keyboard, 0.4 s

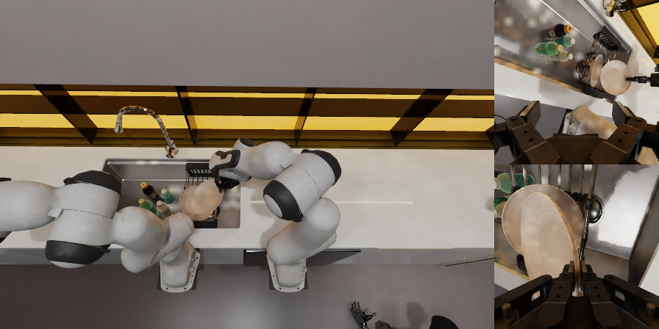R -103 1109 473, -36 89 -27, 91 40 10, 6. L -679 849 292, 56 78 27, 70 -62 35, 85. Camera 1195, 2 87 49, 100 -2 0

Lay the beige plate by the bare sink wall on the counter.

R> d54 r57 w27 i1 e4 j2 x6
